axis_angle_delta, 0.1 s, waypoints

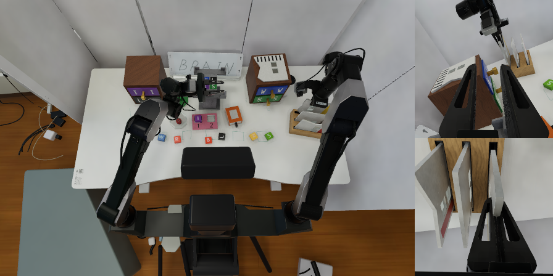R 410 -428 147, 0 1 -100, 98 -21 0, 5. L 436 -47 242, -8 -97 21, -90 -2 -43, 28. Camera -10 8 983, 32 0 -95, -2 -100 0

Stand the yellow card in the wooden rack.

right position: 0.0 0.2 -0.3; gripper: 0.0
left position: 0.0 0.0 0.0; rotation: 0.80 0.11 -0.59 0.4; gripper: 2.8
